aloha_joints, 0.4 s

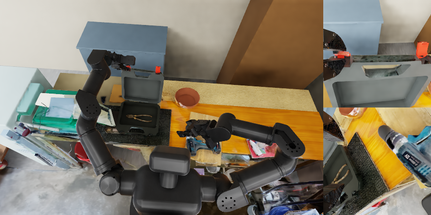R joints -139 -59 130 -138 57 -36 22, 369 -85 198, 37 45 -81, -77 63 0, 78. L joints 61 146 58 -47 36 -1 -58, 721 299 329, 51 -22 -83, -84 4 -54, 13. Camera -128 35 1239, 52 2 -85, 7 -100 2
[1.060, 2.547, 1.016, -0.821, 0.620, -0.020, -1.020, 0.13, -2.426, -1.033, 2.269, -2.403, 1.003, -0.627, 0.382, 0.74]

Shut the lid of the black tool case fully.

[1.000, 2.471, 1.002, -0.973, 0.617, 0.025, -1.001, 0.07, -2.448, -1.046, 2.270, -2.387, 0.981, -0.667, 0.369, 0.74]
